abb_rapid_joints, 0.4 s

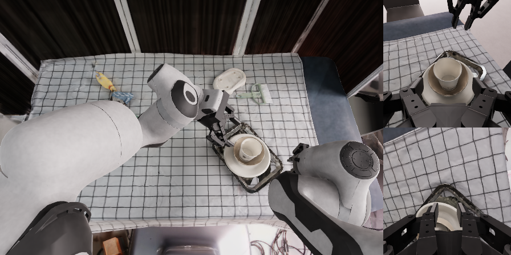R joints -6 -10 -5 -159 -3 161 48, 423 -332 154, 20 -5 -98, -96 20 -21, 30. L joints -6 29 -20 -109 -54 127 75, 523 -146 175, -23 -73 -64, -96 29 1, 75. Camera 236 -17 873, 40 1 -92, 4 -100 0
T_ROB_R: MoveAbsJ [-6.2,-10.3,-5.2,-159.5,-3.3,161.0,48.3], vmax, fine, tool0;
T_ROB_R: g_MoveTo 30.2;
T_ROB_L: MoveAbsJ [-6.5,28.7,-20.1,-108.5,-53.7,127.3,75.2], vmax, fine, tool0;
T_ROB_L: g_MoveTo 74.9;

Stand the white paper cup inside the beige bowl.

T_ROB_R: g_MoveTo 29.9;
T_ROB_L: MoveAbsJ [-6.5,29.1,-20.2,-108.0,-53.8,127.3,75.4], vmax, fine, tool0;
